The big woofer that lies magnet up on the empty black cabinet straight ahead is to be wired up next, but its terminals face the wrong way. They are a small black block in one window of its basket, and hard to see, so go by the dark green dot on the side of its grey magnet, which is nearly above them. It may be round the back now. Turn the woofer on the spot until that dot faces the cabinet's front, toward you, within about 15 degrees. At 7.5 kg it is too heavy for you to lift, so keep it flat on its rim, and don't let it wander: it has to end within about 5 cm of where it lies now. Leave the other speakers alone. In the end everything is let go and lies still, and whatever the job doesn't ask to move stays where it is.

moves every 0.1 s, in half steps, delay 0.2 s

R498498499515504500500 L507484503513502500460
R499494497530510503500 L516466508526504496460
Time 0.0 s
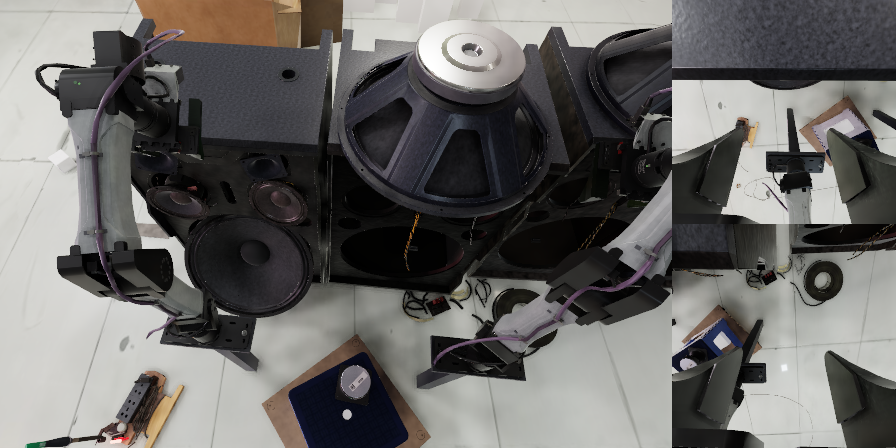C562 R631652343506589545599500487087 L421650368504587550600499493087

R493486497543514507500 L534454507537506497460
R491464500556520504500 L551440504546508495460
R487458509558520507500 L572438500548510491460
R484462515559518512500 L576440502548508491477
R487466518557516515500 L582448505546506490500
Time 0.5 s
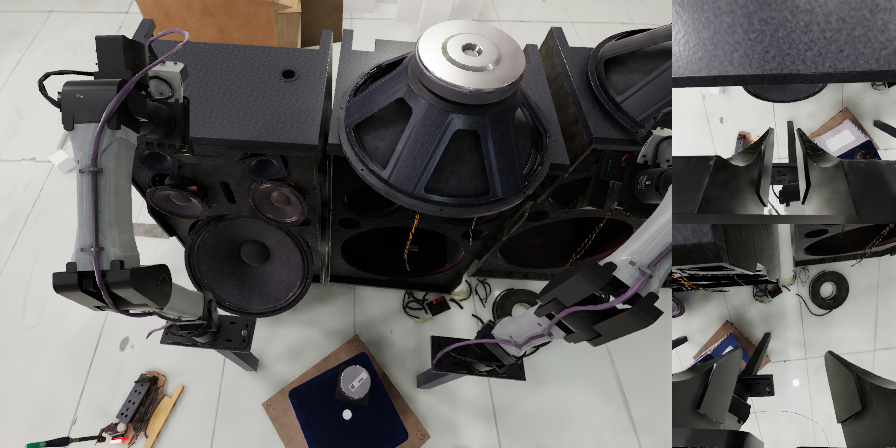C562 R631654340508581558597507478087 L427645367508578562599499487003

R487468518555516519500 L583452507544504491500
R486466520546510515500 L555458510535498492500
R485462519543508516500 L554456512535496492500
R481464518544508518500 L560458508535496490500
R482468511538506518500 L556464504531498490500
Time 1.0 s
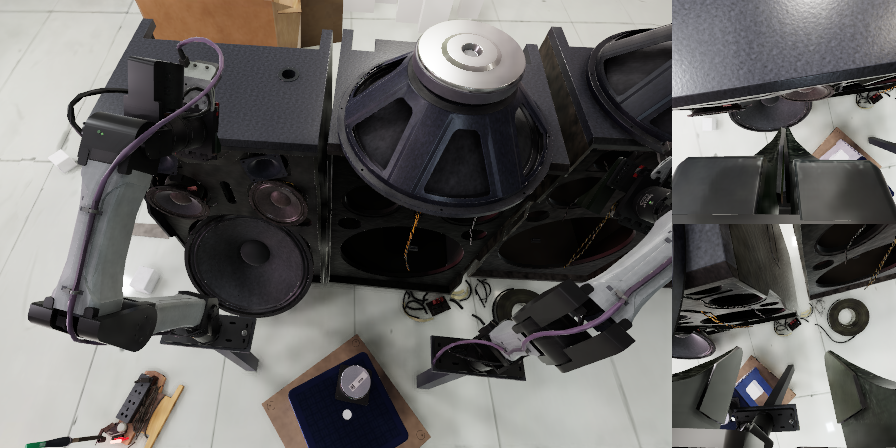C562 R630654341509567574593522469087 L443641366517565574597500477000

R480468510539506520500 L558458503534496487500
R479464512541506521500 L559456505535494485500
R478470510535504519500 L556460504532496488500
R476466509536504521500 L559458505533496486500
R475464511537502524500 L561456506534496485500
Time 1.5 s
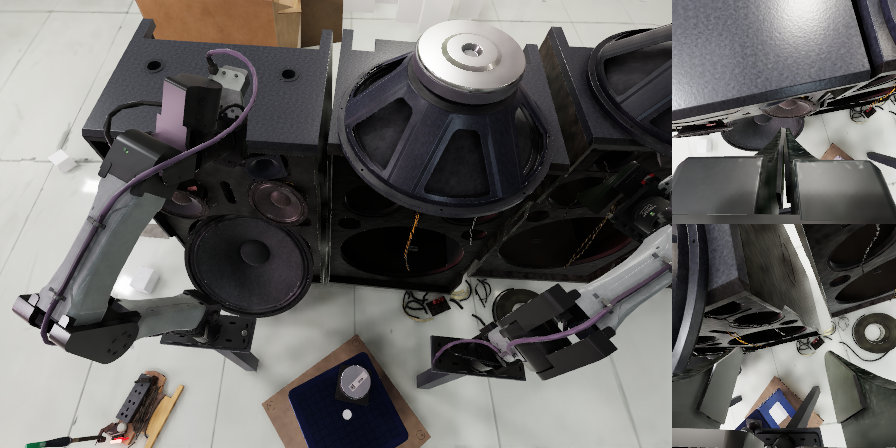C562 R628654342507552585585542467087 L460640364525554581595501470000

R477468507534502522500 L556460504530496483500
R476468509535500525500 L557458504531498481500
R473466510536500527500 L561456506533498480500
R474468508531498523500 L551458504528498482500
R472466507532498526500 L557458506529500480500
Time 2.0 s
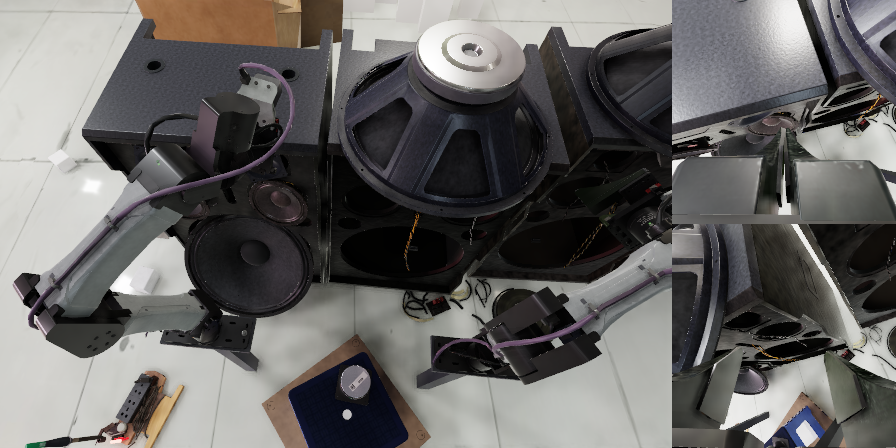C562 R626654343504539592575560471087 L473639364530543585594503466000

R472464509534496531500 L564456510529500480500
R468468507533496537500 L578466507529504480500
R467466509534494542500 L584470508528506482500
R465466508531492543500 L577472514528506482500
R466464506531490543500 L575470515530508483500
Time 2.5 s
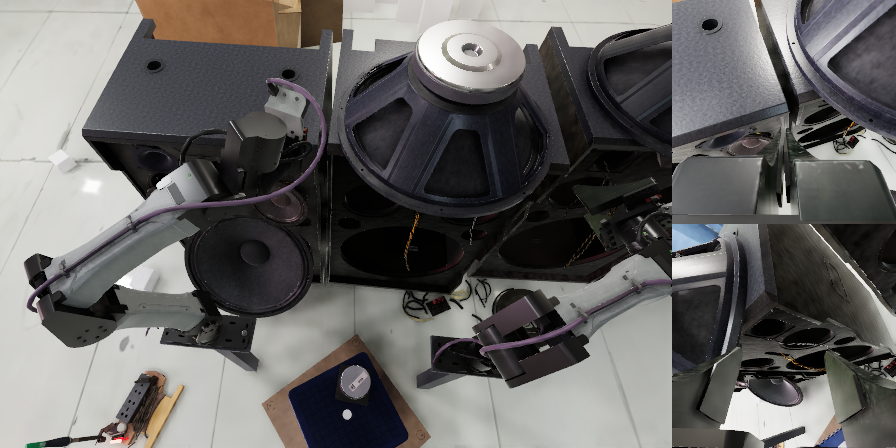C562 R623654344499527596560577478087 L486637363537531588592501461000

R466464506528488544500 L568466514528510482500
R464464506526488545500 L567466513527510484500
R464462507521486545500 L562466513525512483500
R462462507519484544500 L560470512523514484500
R459462508516480542500 L557474511520516485500
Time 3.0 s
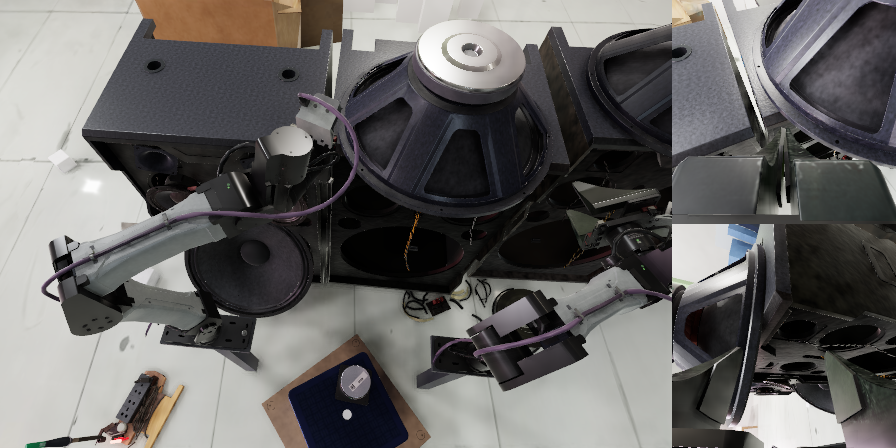C562 R620655347492512599529595491087 L501638365545517588589501454000

R456470509512478545500 L558472509520518485500
R455474512507474538500 L560476512517522486500
R457482513502472529500 L559478516514522489500
R459484512502472521500 L554480516513522491500
R469488505501480512500 L537478510510516492500
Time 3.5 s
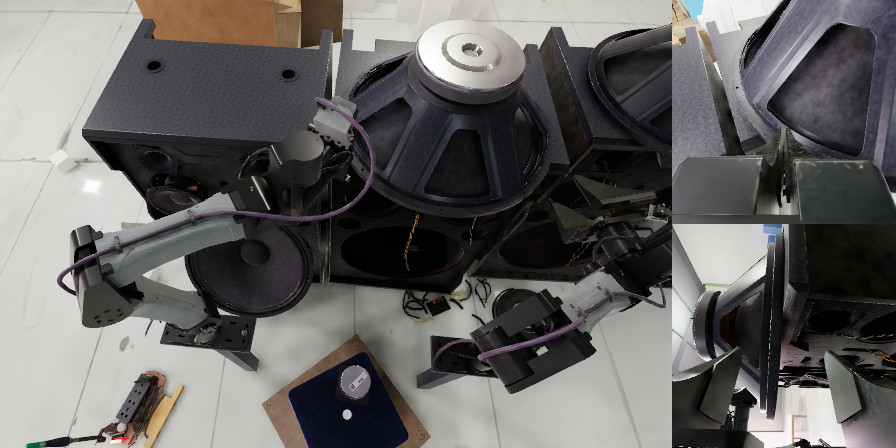C562 R614652350481503598503600498087 L510638368552508585585501448000

R471490506502480505500 L527470513511512490500
R471492506502480501500 L523466513509508489500
R470494508502478501500 L521468516509506491500
R472492507503480499500 L521470516508506493500
R472488507503480497500 L521460516509506491500
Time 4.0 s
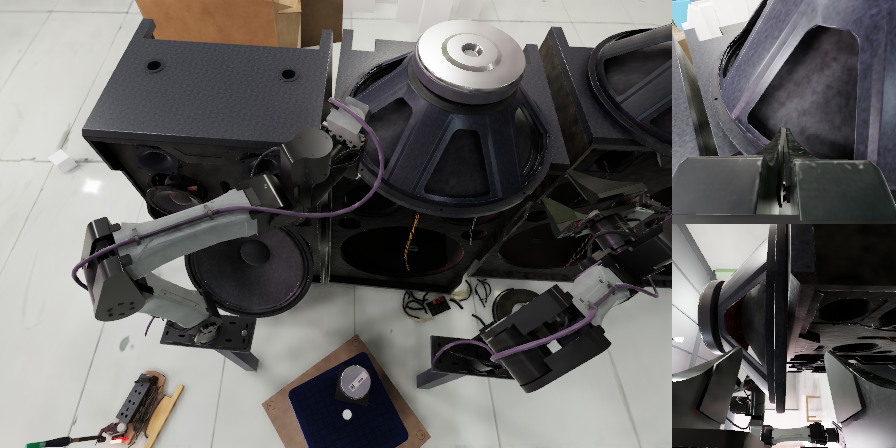C562 R610652352471501596498600498087 L515640370556508582583501444000

R474486508503480497500 L520454518509504489500
R475484506503480497500 L518454517509504489500
R483480503504486495500 L514454513509504489500
R487476500505490494500 L509452509509504489500
R490474498505492494500 L508452506509504489500
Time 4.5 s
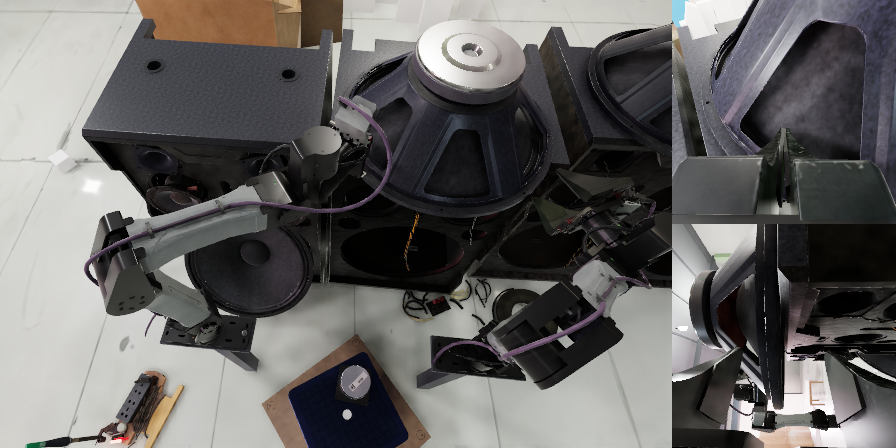C562 R607654354463501593495600497087 L517642372556509582582502443000

R490476498505492494500 L508452506509504489500
R490476498505492494500 L508454506509504489500
R492478498505494494500 L508454506509504489500
R492482498504494495500 L505460503509504491500
R494490499 L504472502507504494500
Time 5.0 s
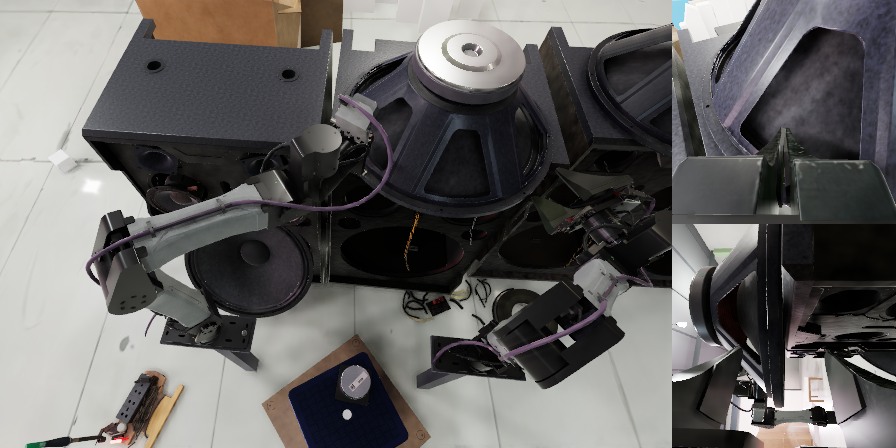C562 R606652354460501592497600498087 L518639373557506582582501443000

R496494500 L503488499
hold
hold
hold
hold
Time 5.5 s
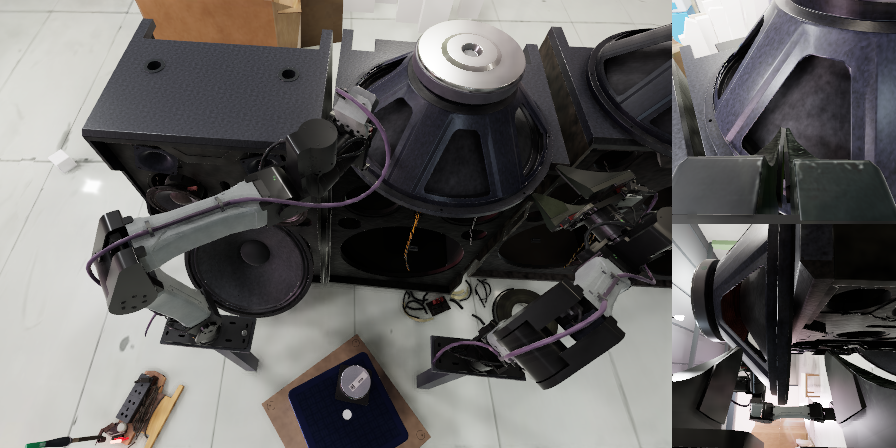C562 R605651354458500591498600499087 L519636373559502581581500441000

R492500512 L504502506498502499500
R485498522 L507504514498506499500
R482498529 L511504518498508499500
R488496530500506500500 L514508517497508501500
R496498529497510501500 L516506512498510499500
R503500521497512501500 L513504506498508499500
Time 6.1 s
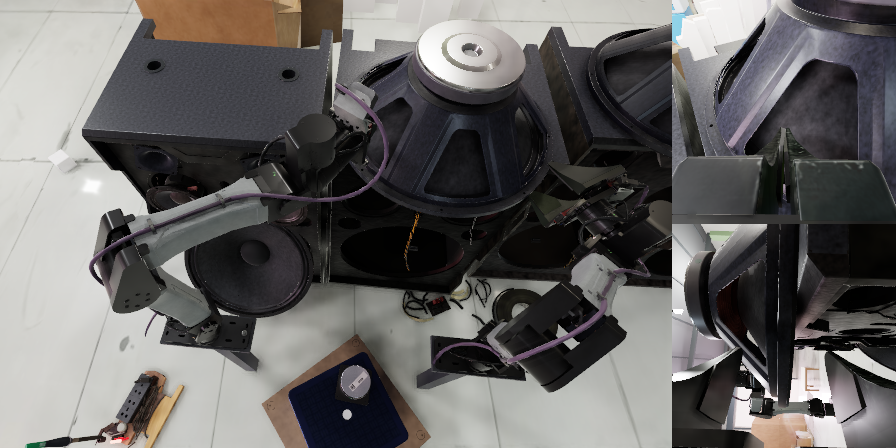C562 R601650356454500589499600499087 L519636376560502580580500440000

R506502520497510501500 L509504504498506499500
R505504518497510501500 L509502504
R500502520497508501500 L510502507498506499500
R499504522497508501500 L508504510
R502504521497508501500 L508506510498506499500
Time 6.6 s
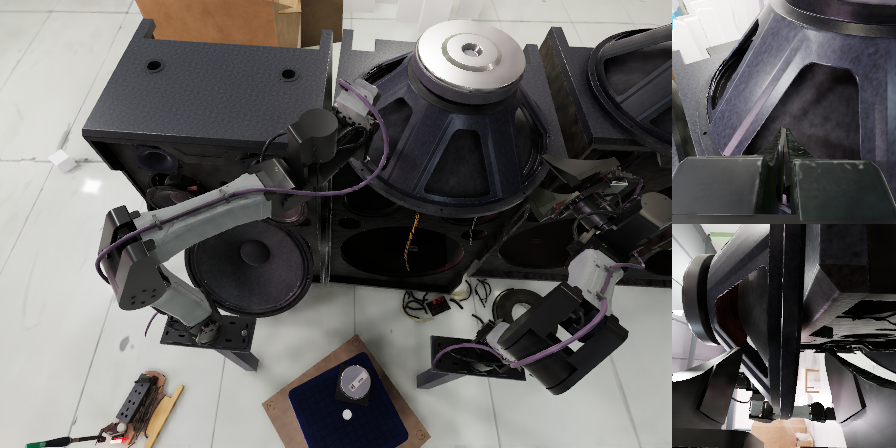C562 R599649359455500589498600499087 L521636377563502577577500437000

R506506516497510501500 L508506506
R510506511497510501500 L506504501
R512508508497508501500 L504502500
R510508507497508501500
R510508507497508501500
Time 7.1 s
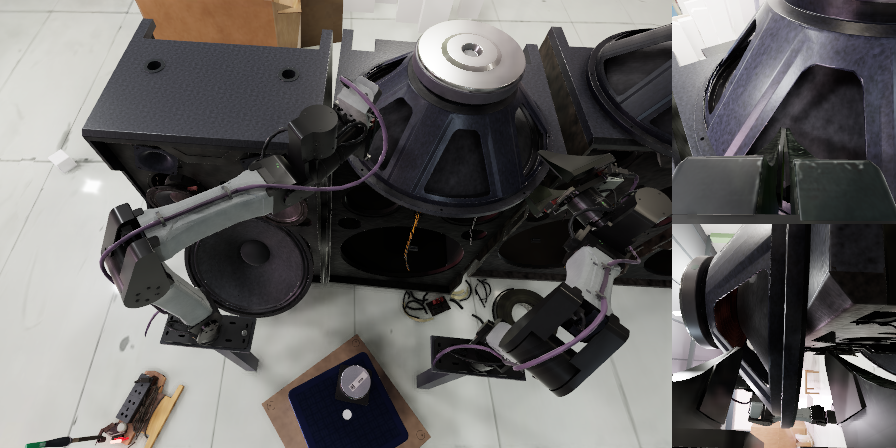C562 R598649361456500590499600500087 L521637378565503576576500435000

R510508507497508501500
R506508505497506501500
R505506503
R502504501
hold
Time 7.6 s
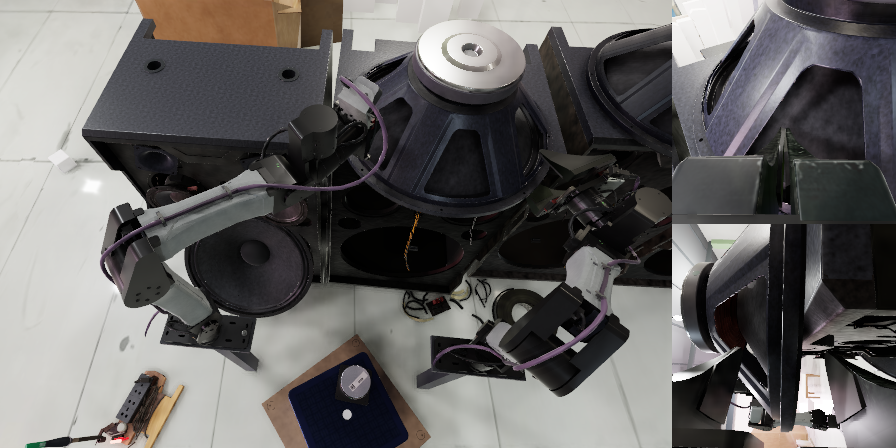C562 R599649362459500591498600499087 L522637379566503575575500434000

hold
hold
hold
R498500499500498500460
R499500497500498500460
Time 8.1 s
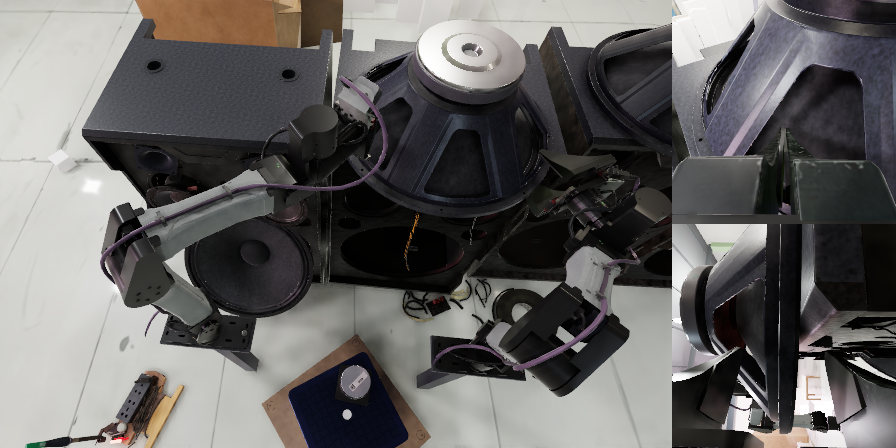C562 R599650362459501591498600498087 L522637379566503575575500434000

R499500497500498500460
R498500499500498500460
R498500499500498500460
R500504500499500502470
R500504500499500502470
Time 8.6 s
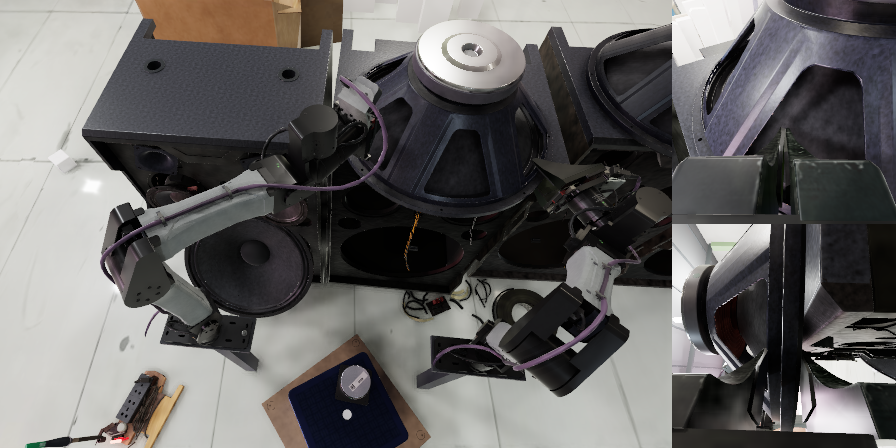C562 R599649362459500591499600499031 L522637379566503575575500434000

R500504500499500502470
R500504500
R500504500
R500504500
R500504500
R500504500
R500504500
R500504500
R500504500
R500504500
R500504500
R500504500
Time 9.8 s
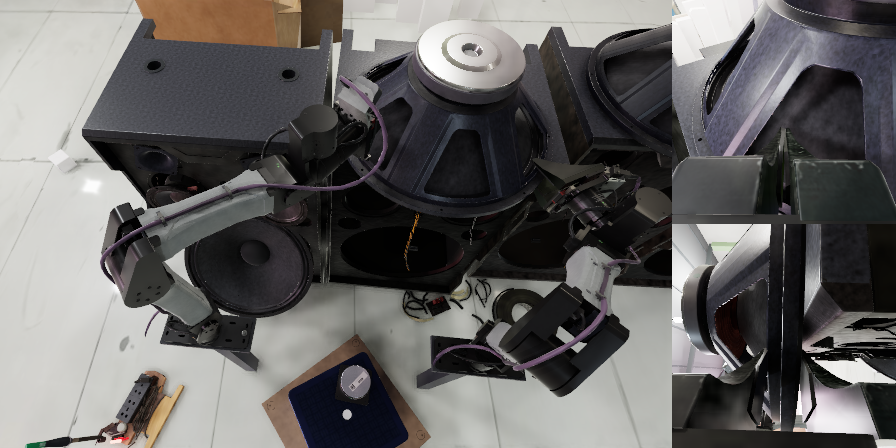C562 R599649362459500591498600499031 L522637379566503575575500434000

R500504500
R500504500
hold
R500504500
R500504500
hold
R500504500
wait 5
R490502493498492499490 L488500516500496500500
R481502485498484499490 L474500532500492500500
R471502476498478499490 L462500549500492500500
R460502466498470499490 L461498550
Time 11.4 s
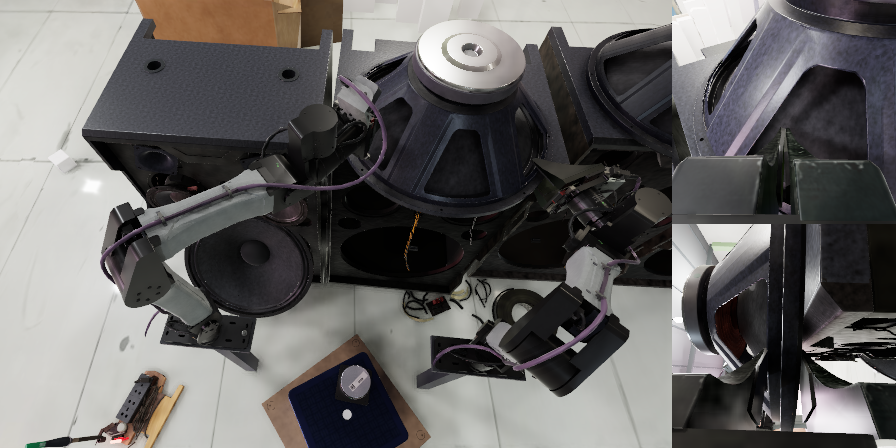C562 R599649362459500591498600499031 L521637380565503576576500435000

R451502458498466499490 L460498559502500501500
R443502447498464499490 L451496572502500501500
R437502440500464500490 L451494579504498502500
R429502434500464500490 L448490584504496500500
R425502428501464498490 L447490590507492499500
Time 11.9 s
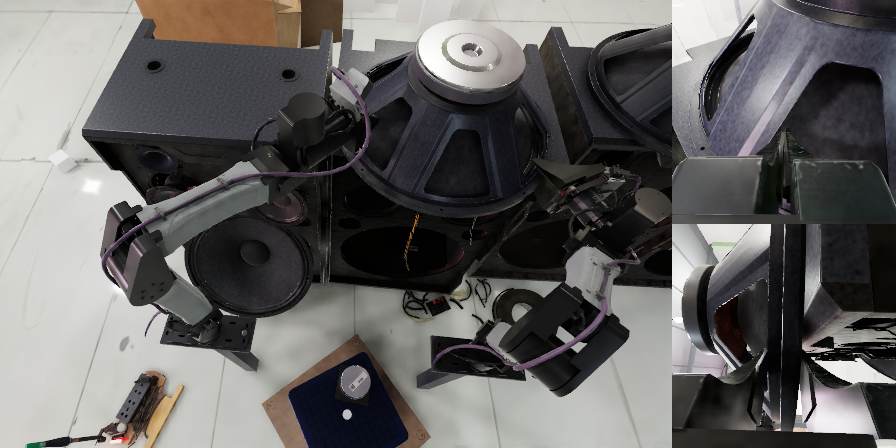C562 R599649362459500591498600499031 L521638382575505566566497425000

R423502427499462497490 L447486590509490500500
R423502429499462497490 L448484593509490500500
R421502428499460497490 L450484594510488498500
R417502427499460497490 L451482596512484499500
R415500426499460497490 L451482596512482497500
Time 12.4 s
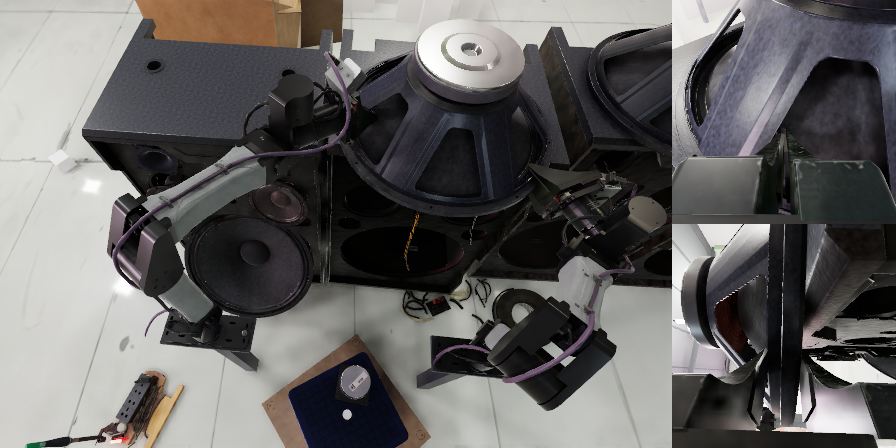C562 R596649358461499592497600500031 L521639385586506551552495415000

R413500425499460497490 L453480597512480497500
R412502424499458497490 L455482598512480497500
R405502423499456497490 L457480608514476498500
R402502422499454497490 L457480612515474496500
R403500424497454497490 L459482609515474496500
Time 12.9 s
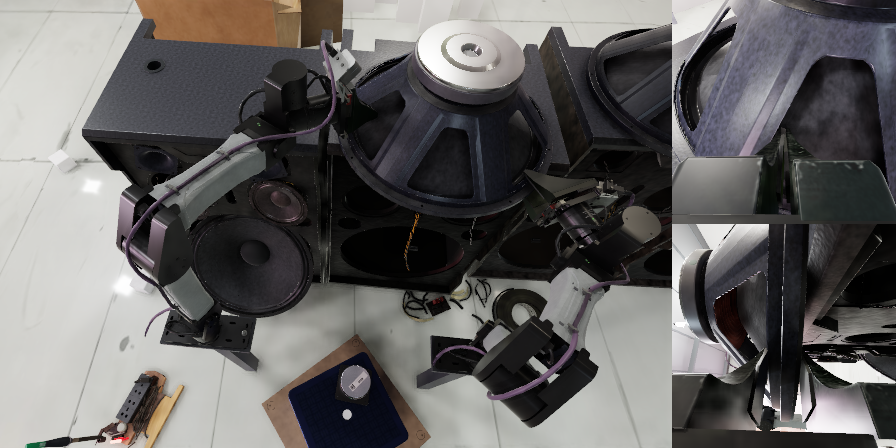C562 R593649354464499593498600500031 L521639388592507538539493408000

R403500424497454497490 L460482605515474496500
R400500425499452497490 L463482604515474496500
R398500425498452499490 L465484605515474496500
R396500424498452499490 L465484605514474498500
R395500423498450499490 L468484602514476498500
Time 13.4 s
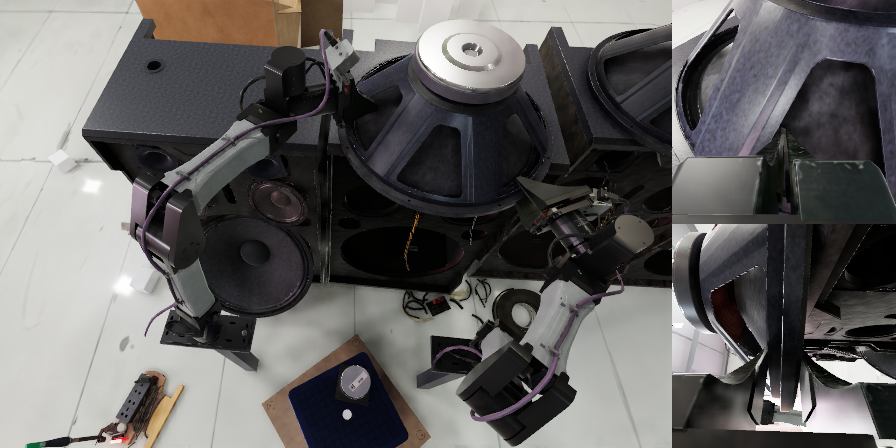C562 R588649350465500594498600500031 L522639392595506530530492405000

R393500422498450499490 L471484601514476498500
R393500422498450499490 L472486599517476497500
R389500420498448499490 L475486597517472497500
R387500420498448499490 L478488596516470499500
R386500419497446501490 L481488595514466498500
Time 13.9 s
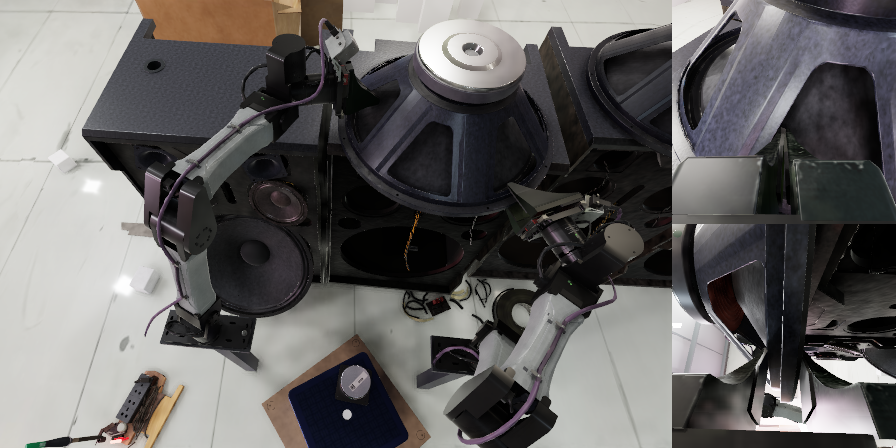C562 R583649347466500594499600500031 L522638396598505521521491403000

R386500419497446501490 L482488593514464498500
R386500419498446499490 L485488590514464498500
R384500418497444501490 L487490586514464498500
R384500418497444501490 L489490585514464498500
R382500417497444501490 L493490583514464498500
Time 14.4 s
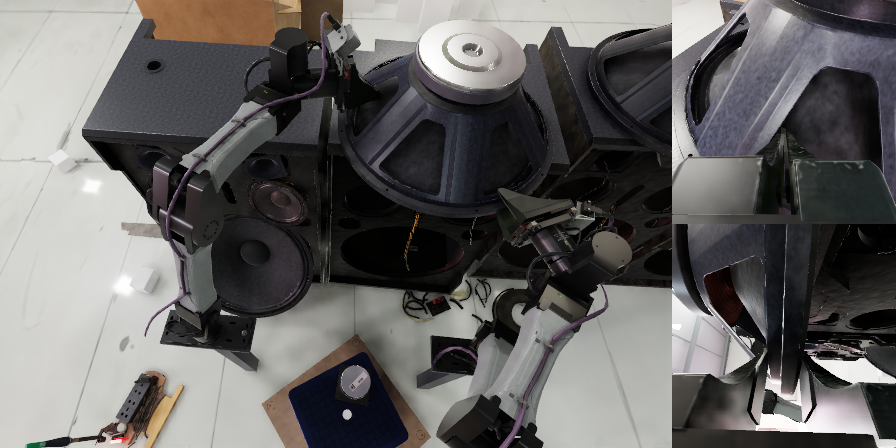C562 R578649344467500595499600500031 L524638400598505520520491402000

R381500419497444501490 L495490582514464498500
R379500418497444501490 L499492579514466498500
R382500417497444501490 L501490575514468498500
R384500418496444500490 L504492572514472498500
R386500419496444500490 L508492568514476498500
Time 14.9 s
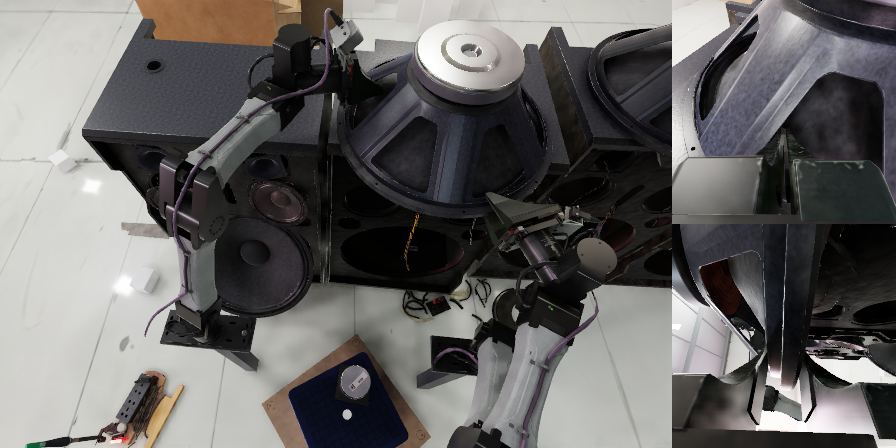C562 R571649341468499595499600501031 L525638404598504521522492403000

R386500419496446500490 L512494565514478498500
R387500420496446500490 L517494559512482499500
R388500418496446500490 L520496553512484499500
R390500419496446498490 L525496547512486499500
R394500420496448498490 L526498543512488499500
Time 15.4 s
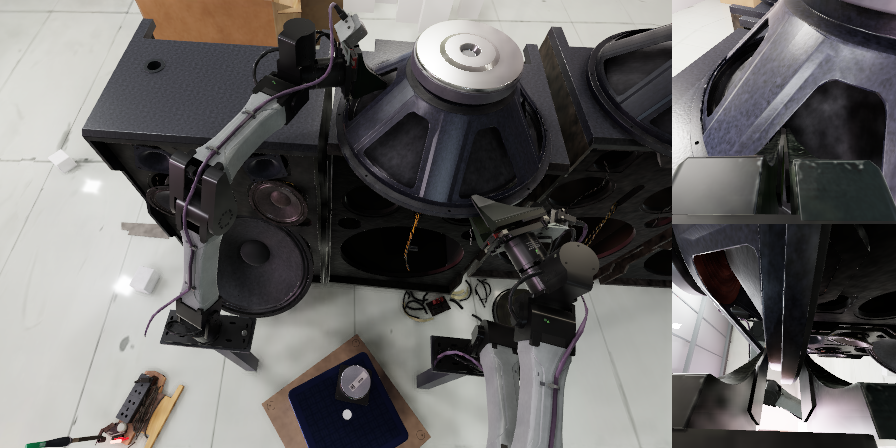C562 R564649340468499595499600501031 L527637407598504521521492403000

R406500422496448498490 L521498540512486499500
R412496424496448498490 L521500540512488499500
R415496426496448498490 L523500537512488499500
R412496424496448498490 L525500536512490497500
R410496423496448498490 L528500535512492497500
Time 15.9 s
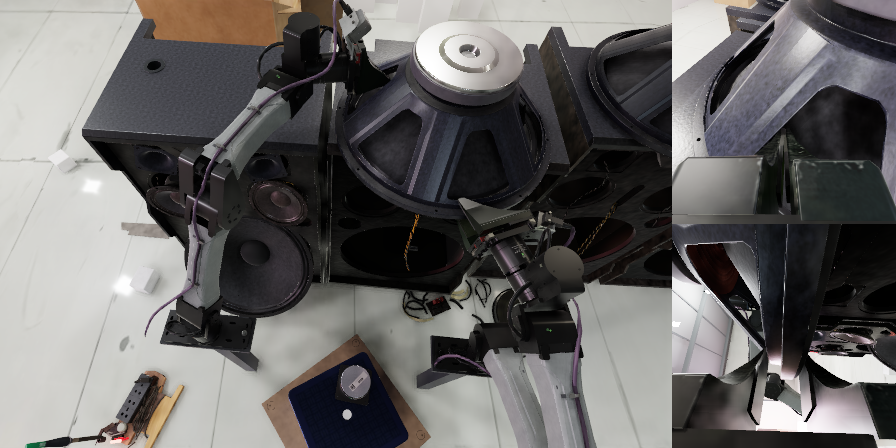C562 R558649338469498595499600501031 L529637410598504517518492402000

R410496423498446499490 L531502532512494499500
R412496424498446499490 L532502530512494499500
R415496426498444499490 L529502529512492499500
R421496428496444498490 L525502527512488499500
R425496428498442499490 L522502528512486499500
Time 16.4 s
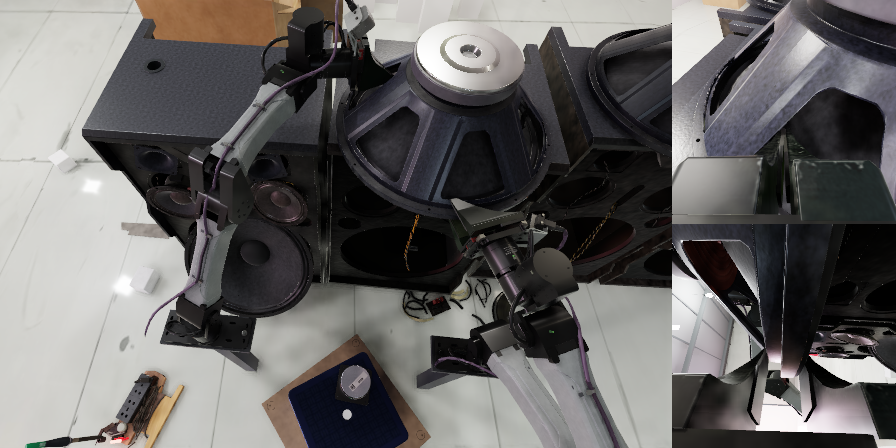C562 R555649338470498595499600501031 L531637411599504512512492401000

R425496428498442499490 L522502528512484497500
R425496428498442499490 L522502528512484497500
R425496428498442499490 L522502528512484497500
R425496428498442499490 L522502528512484497500
R425496428496442498490 L522502528512484497500
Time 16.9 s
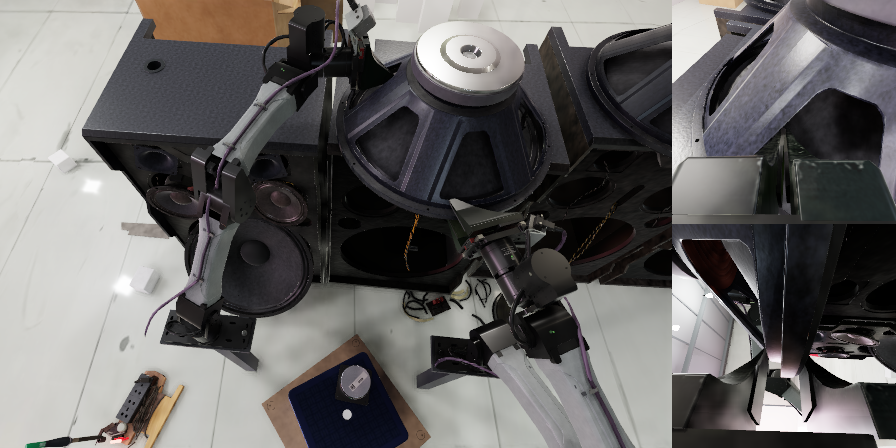C562 R555649338471498596499600501031 L532637411599504511511492401000

R425496428496442498490 L522502528512484497500
R444496445498456499540 L517502521512488497500
R462496463498472499540 L511502514512492497500
R485494484498488499540 L506504507512496497500
R533476520505522503519 L500504500512500497500
R535466520509524504515 L502504501510498498500
R531462514511520505507 L502504501506496501500
R531456490515512507500 L501504498504494502500
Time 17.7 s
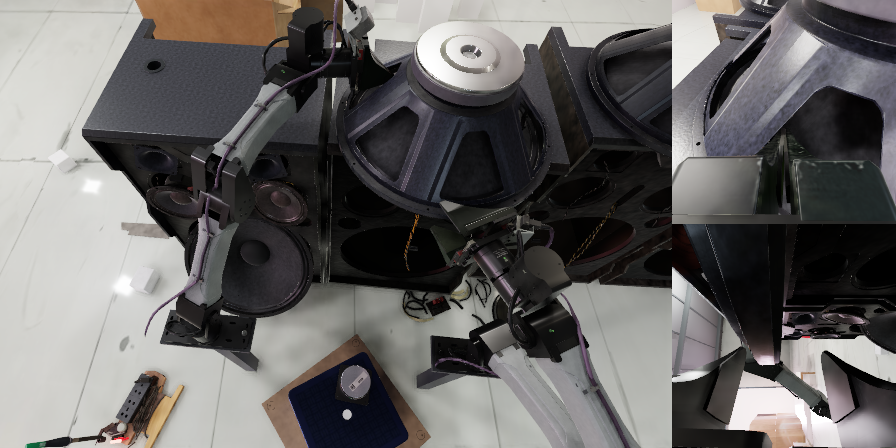C562 R550654336462507592502600494083 L532636411600502509509495401000

R531454470515508507500 L500504500504494502500
R539452467515506507500 L496504498504492502500
R540452470515500507500 L495504497503492503500
R541452482515496505500 L494504495501490503500
R527448479517488506500 L490504493500490504500
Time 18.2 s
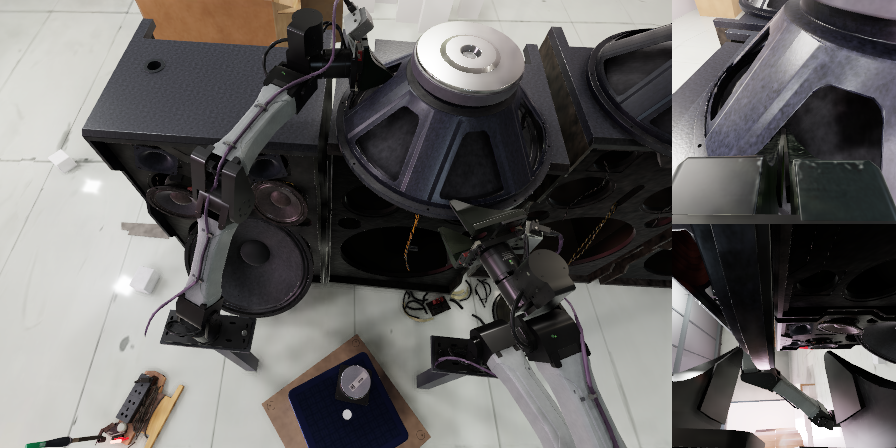C562 R558656337471508595501600492086 L532637411600500509509497400000

R515446478519478502500 L488504492498488504500
R509448480520472500500 L485502489498490504500
R509448489519472498500 L485500489498490504500
R500448491522472495500 L485500489498490504500
R490448489524472491500 L487498490498492504500
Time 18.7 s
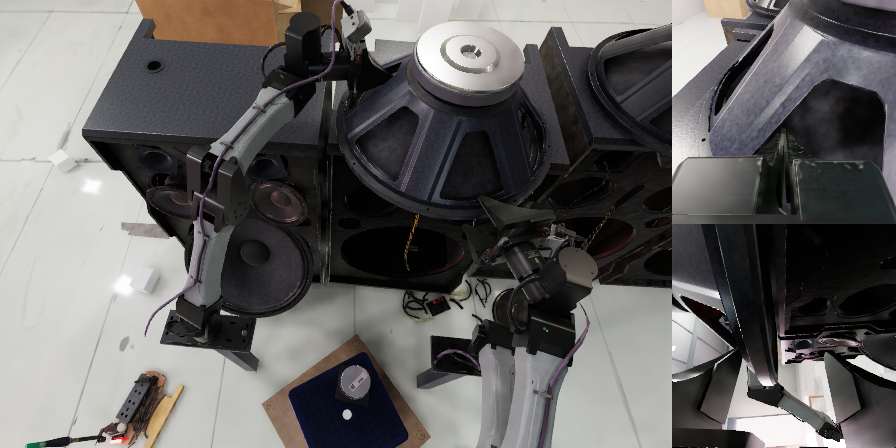C562 R570656339475509596495599489086 L530637411599500513513498401000

R484448492525478489500 L489498491498492504500
R487452499523486489500 L491498491498494504500
R487456505521492488500 L491498491498494504500
R490458508520496490500 L492496490498494504500
R491460511518498489500 L492496490498494504500
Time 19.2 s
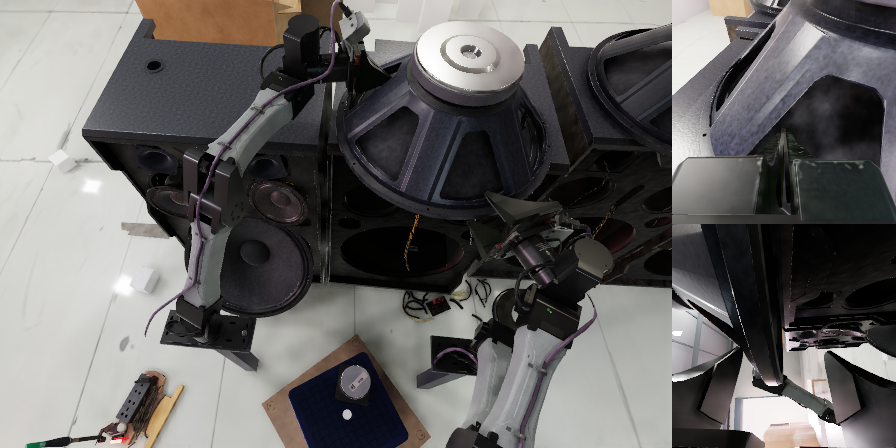C562 R570654340464507593494599491086 L530637411599500515515497401000

R498460514518502490500 L493496490
R503460512518506490500 L497496492
R504456506520506490500 L498498495
R504454502520506490500 L502504496
R503456499520506490500 L503506497
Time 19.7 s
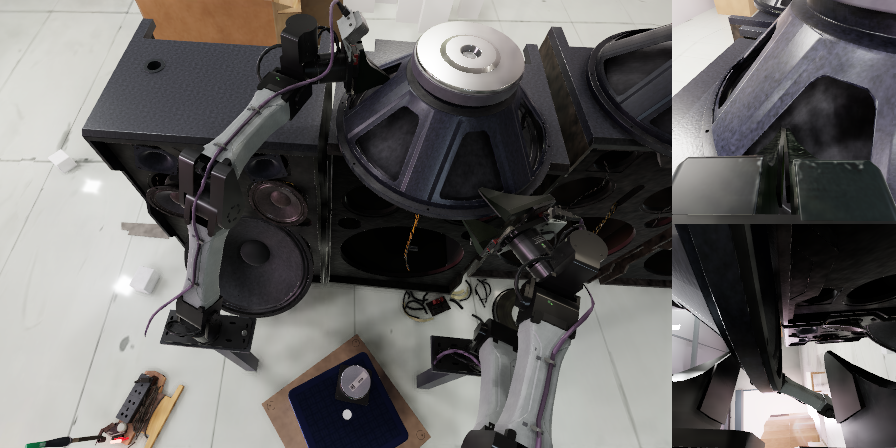C562 R568655342460507592495599490086 L528636410598501517517498402000

R503456499519506491500 L503504497
R502456496519504491500
R502460496518504490500
R500464496514502493500
R498470495511502494500
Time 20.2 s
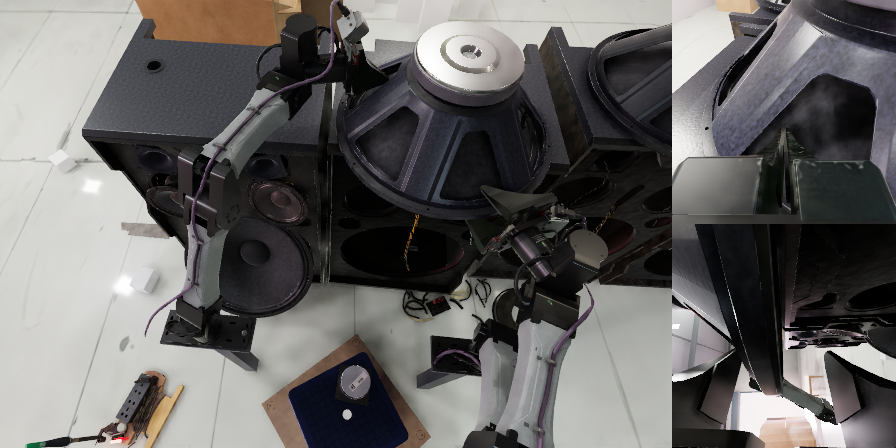C562 R569653343462504592497600494086 L528637410598502518518497402000

R498476495508500497500
R498484495
R499494497
hold
hold
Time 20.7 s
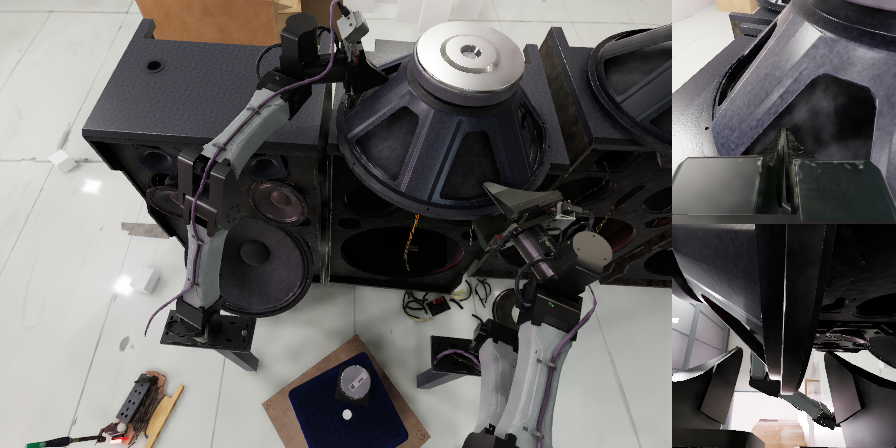C562 R569649342463500593500600500086 L528637410598502518518497402000

hold
R500502500499500502460
R500502500499500502460
R500502500499500502460
R500504500499500502460
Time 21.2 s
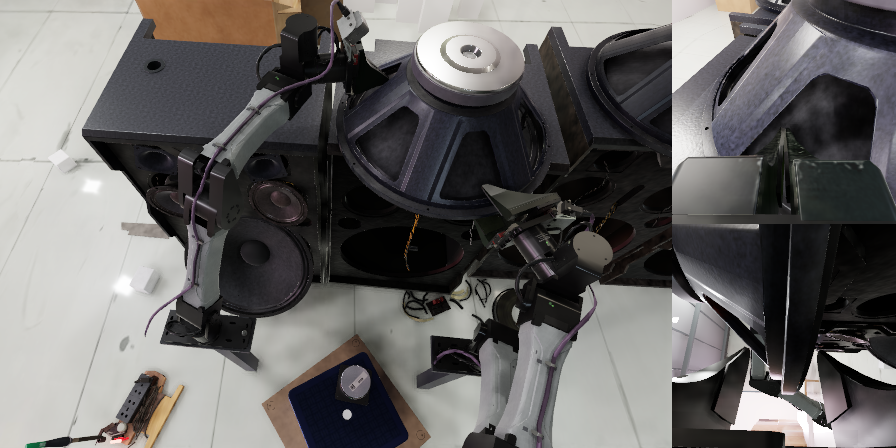C562 R569649342463500593500600500059 L528637410598502518518497402000

R500504500500500500460
R500500500500500500470
R500500500500500500470
R500500500500500500470
hold
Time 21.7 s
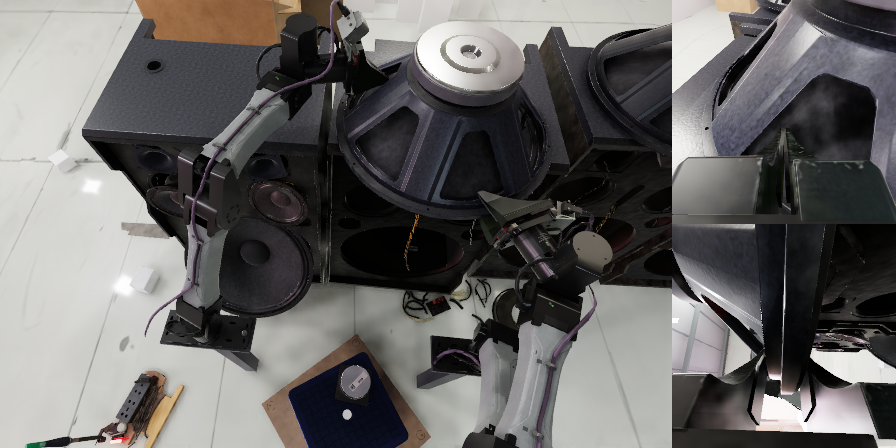C562 R569649342463501593499600499031 L528637410598502518518497402000

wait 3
R486500491500490500490 L500500509500498500500
R475500482500480500490 L500498515500494500500
R461500469500472500490 L505498522500492500500
R449500459500462500490 L511498529500490500500
R435500446500458500490 L515498529500492500500
R429502439499456502490 L519514531
R428504436497454501490 L520532529494496504500
R422504431497454501490 L524530524497498503500
R419504427497454501490 L525528522
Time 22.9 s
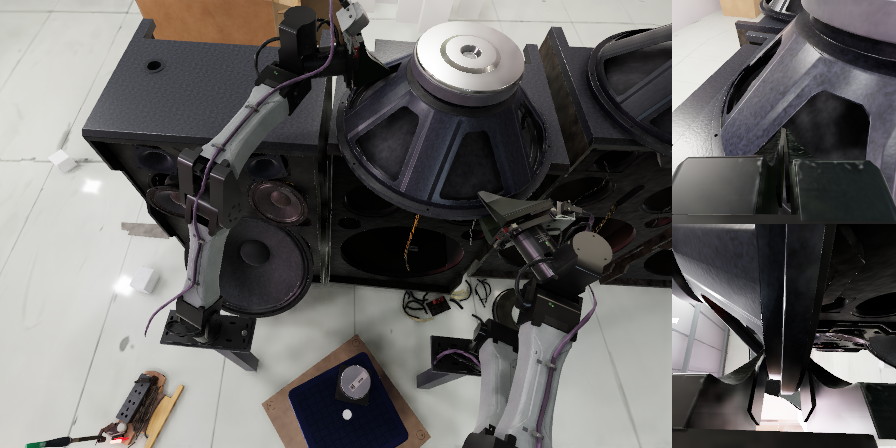C562 R568649342463501593500600499031 L528633411598501519519498402000

R417504427497454501490 L523526522
R420504430497454501490 L520524523500496500500
R420504430497452501490 L520522523
R419504432497452501490 L522522523500498500500
R418504429497452501490 L523520522501500498500
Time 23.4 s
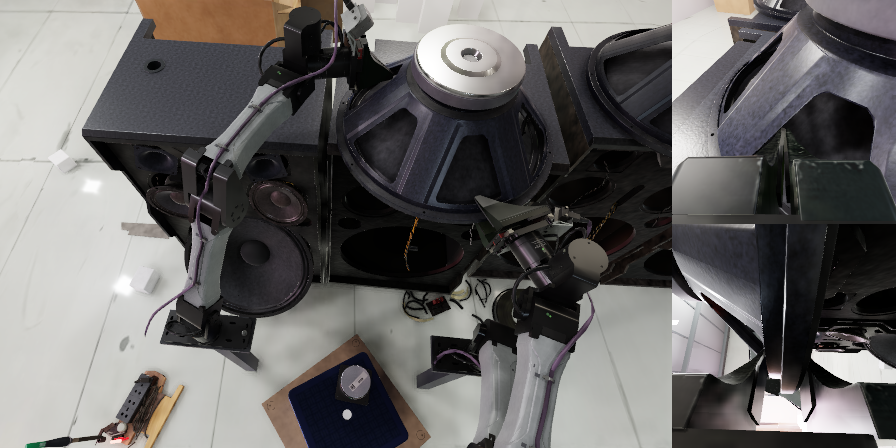C562 R566649340465501594500600499031 L530634410598502517517497402000

R416504428497452501490 L524520520503502499500
R417504431497450501490 L523518522
R422504435497450501490 L520516524
R425504439497448501490 L517516525
R426504440496448500490 L517514525503494499500
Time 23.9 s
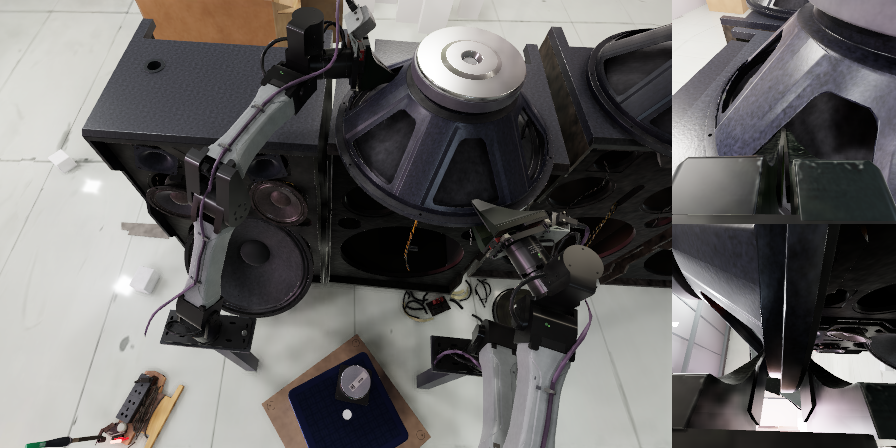C562 R565649338467500594500600500031 L531635409599503514514496401000

R426504440497448501490 L517514525503494499500
R426504440497448501490 L516514527503494499500
R426504440497448501490 L514514526503492499500
R426504440496448500490 L513512528503490497500
R426504440497448501490 L512512527505490498500
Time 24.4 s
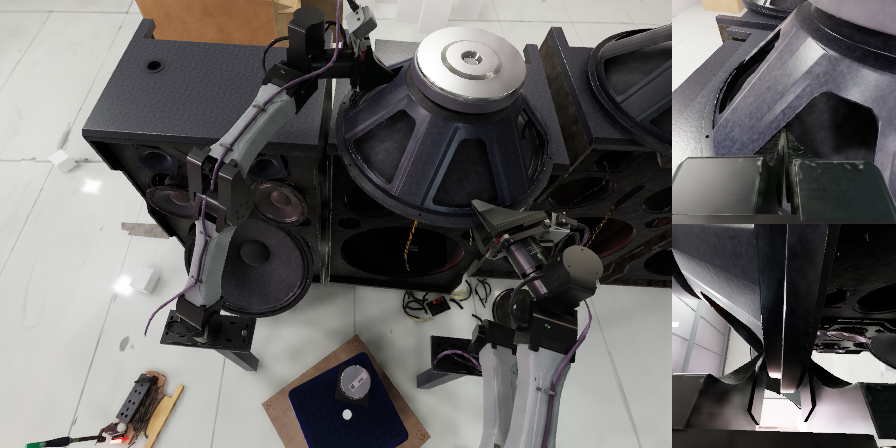C562 R565649337467500594500600500031 L532635409599503512512495401000

R444504454497460501540 L510512520505492498500
R463504470497474501540 L507512514505496498500
R485504489497490501540 L503512508
R525510522493516501519 L499512502503500497500
R528512526493518501515 L498508499
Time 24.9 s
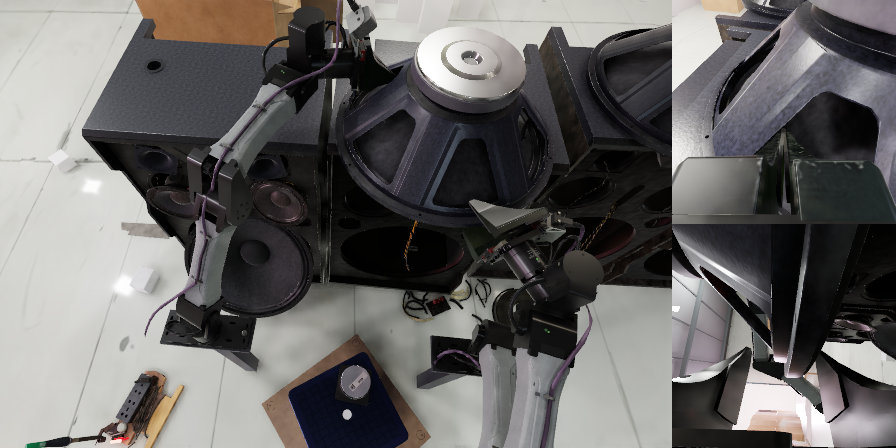C562 R560648333458498591500600503071 L532636409599503511512496401000

R523512522493514501507 L498494495
R525512507493508501500 L469494505502496501500
R532510497493506501500 L441494517502492501500
R533512491493502501500 L430496518500490500500
R525510485493492501500 L412490510503486499500
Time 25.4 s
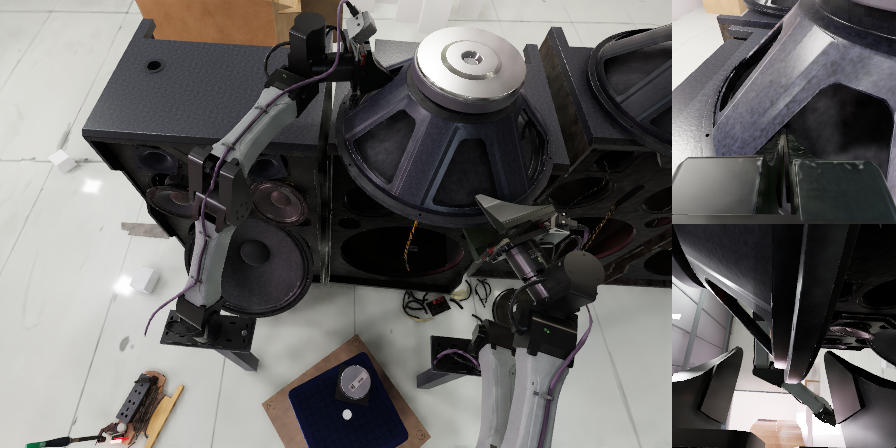C562 R565648335466498594500600502086 L532638410599502512513497401000

R520510481493484501500 L404478493505484498500
R516508483495482502500 L413466480508486497500
R518506490495480502500 L424468465508484497500
R521504498497480501500 L431470453508480497500
R530504507497482501500 L444476435508478497500
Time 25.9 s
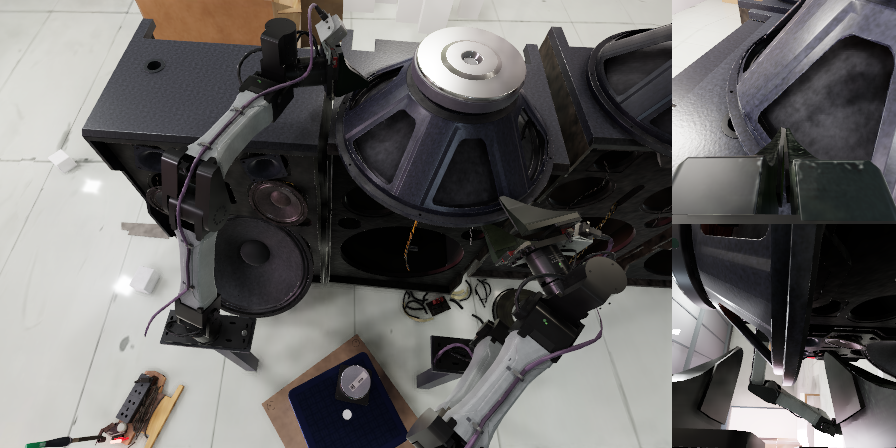C562 R574649334471499596500600500086 L516640411597504522522494403000

R536504512500486500500 L450468431511476496500
R537504515500488500500 L460466429512474497500
R541502517501490498500 L467470428511472496500
R545504521500492500500 L478478419508472497500
R548502524501492498500 L484484416507470499500
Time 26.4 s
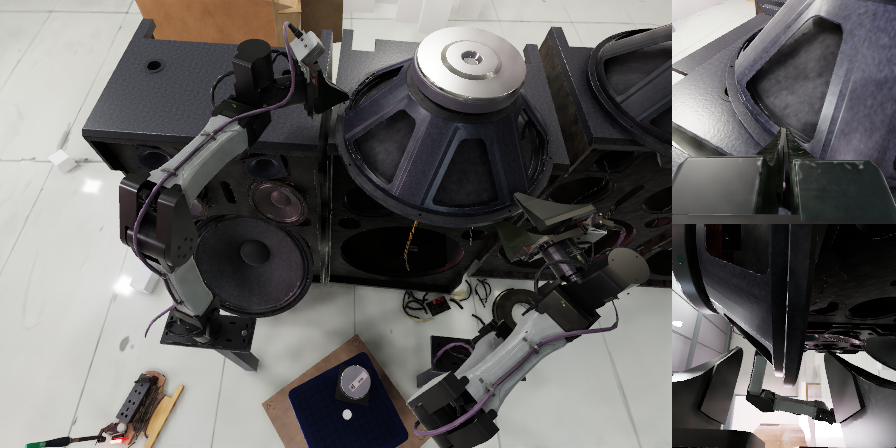C562 R581649337465500594499600500086 L506639398593504536536495407000

R547498528501492498500 L485484418505468498500
R548494531502494496500 L486486421505466498500
R536496523502496496500 L487494448503470499500
R534498527502496496500 L490502449500468500500
R538500533 L494512447497464503500
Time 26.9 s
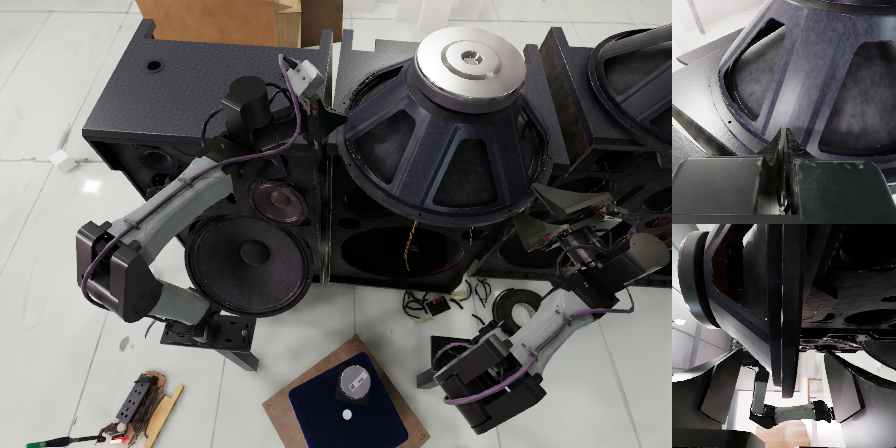C562 R592649343462500593497600499086 L505635377587501550550499413000

R536498532 L495518443494468504500
R542500543501494498500 L495510438497462503500
R543504551498494499500 L493510444497454503500
R537500550 L497518450496456505500
R528502550 L510518493496454505500
